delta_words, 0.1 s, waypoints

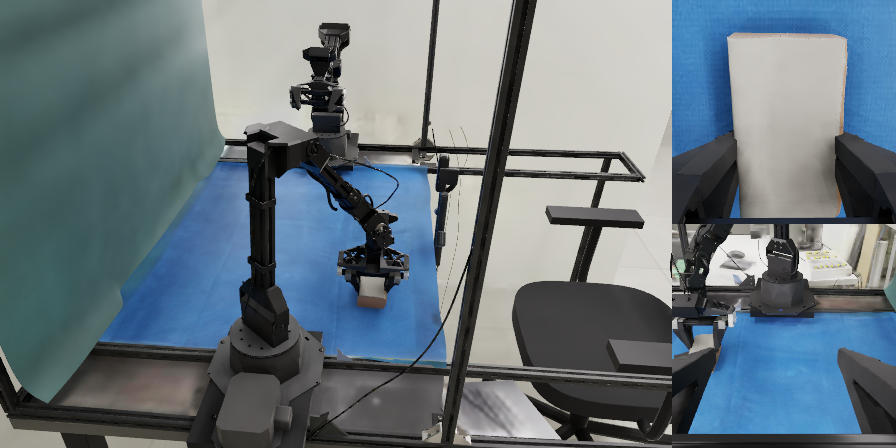R -58 481 1363, -10 4 -99, -99 -3 10, 73. L 79 754 953, 1 98 21, 100 1 -10, 45. Camera 775, 0 52 85, 100 0 0

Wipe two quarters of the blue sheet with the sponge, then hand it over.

R right 0 tipaway 0 L right 7 up 1 near 1 cw 1 tipright 1 close 20
